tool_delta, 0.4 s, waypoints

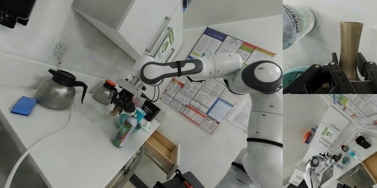R -4 248 621, 3 100 -2, -99 4 15, 35. Camera 381, 9 15 98, 85 -53 0

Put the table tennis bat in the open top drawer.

R379361488497493523465
